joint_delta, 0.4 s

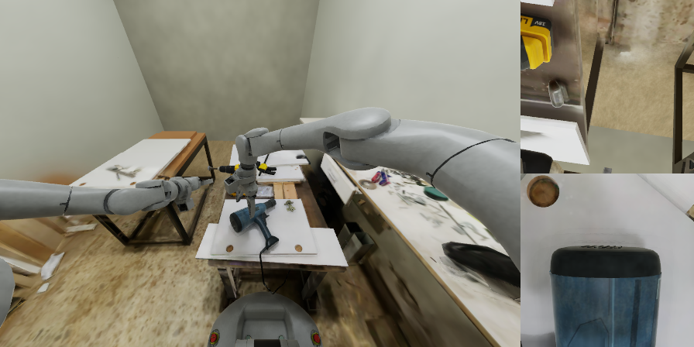R joints 42 0 -113 -62 26 -17 66, 526 101 150, -3 10 -99, 78 63 4, 110. L joints -66 78 157 -120 78 18 -32, 639 333 218, 84 -2 -54, -6 99 -14, 98. Base. Camera 50 25 704, 81 0 -59, 0 -100 0

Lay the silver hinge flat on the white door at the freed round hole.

R547495482473543494497431 L500500500500500500500502 B500500500
